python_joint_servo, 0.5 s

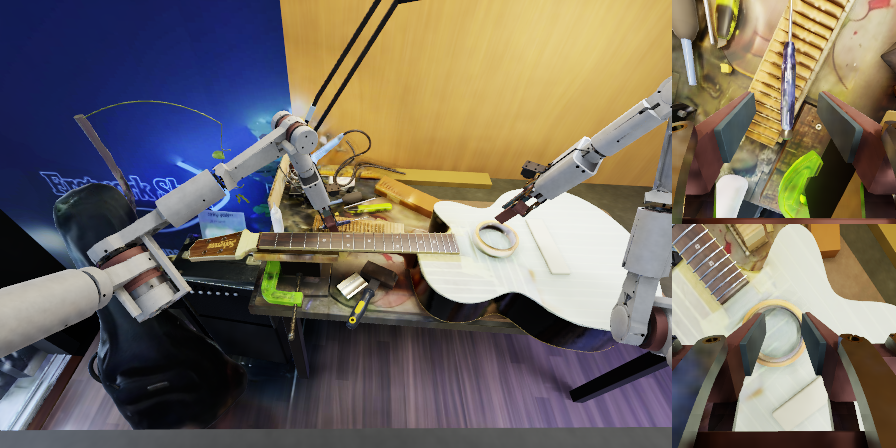R joints 147 -68 -88 -89 40 132 -37, 585 -368 206, 22 26 -94, 76 -65 0, 33. L joints -140 -99 143 -66 -39 88 17, 676 9 73, 9 -26 -96, -95 -32 0, 56. Torso joints 622. Base. Head 0 48. Camera 113 -1 696, 67 -1 -75, 0 -100 0
right.servo_j([2.561, -1.191, -1.534, -1.555, 0.699, 2.309, -0.644])
right.gripper.move(0.033)
left.servo_j([-2.439, -1.724, 2.500, -1.157, -0.686, 1.535, 0.298])
left.gripper.move(0.056)
torso.move(0.622)
base.move(0.000, 0.000, 0.000)
head.move(0.000, 0.836)

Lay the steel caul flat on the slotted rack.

right.gripper.move(0.034)
left.servo_j([-2.479, -1.728, 2.487, -1.162, -0.702, 1.587, 0.267])
left.gripper.move(0.058)
head.move(0.000, 0.835)
